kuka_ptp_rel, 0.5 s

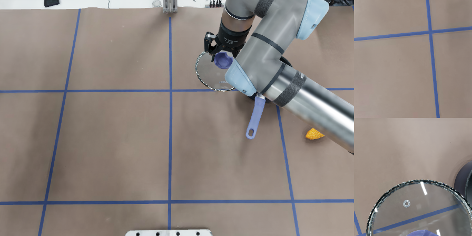R joints 50 -43 81 -95 122 69, 618 -182 165, 0 0 -100, -32 -95 0, 62. L joints -90 -84 -95 -92 -134 4, 452 844 209, 0 3 -100, -9 -100 -3, 88. Camera 205 -32 784, 34 0 -94, -1 -100 0

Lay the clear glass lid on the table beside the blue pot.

R: PTP_REL {A1 -1.63, A2 0.76, A3 -3.66, A4 3.73, A5 -0.91, A6 1.59}
R: GRIP(21.9)
